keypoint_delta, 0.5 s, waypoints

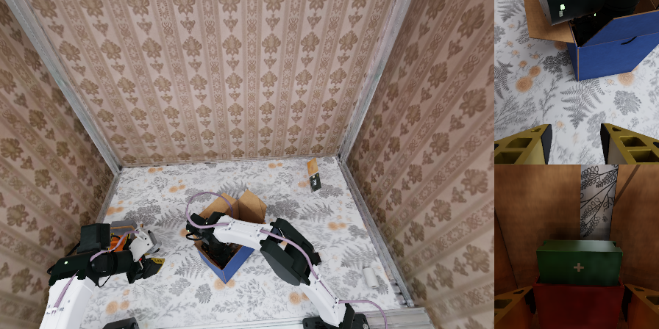R -113 866 331, -3 100 2, 77 4 -64, 65. L -280 706 271, 57 70 42, 58 0 -81, 40. Camera 896, -1 74 67, 100 1 0

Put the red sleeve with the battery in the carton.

R503485497510503493503498499 L500500500503500496497500504
